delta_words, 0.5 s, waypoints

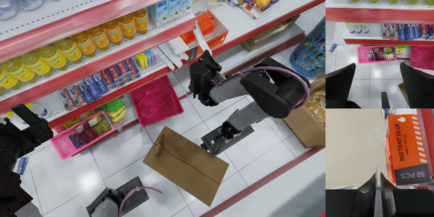R 196 593 475, 51 7 86, -5 100 -6, 7. L -356 421 96, -43 54 73, 86 1 51, 87. Camera 1154, 0 94 34, 100 0 0

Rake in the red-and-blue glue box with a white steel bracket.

R left 15 near 5 ccw 3 close 7 L right 0 tipaway 0
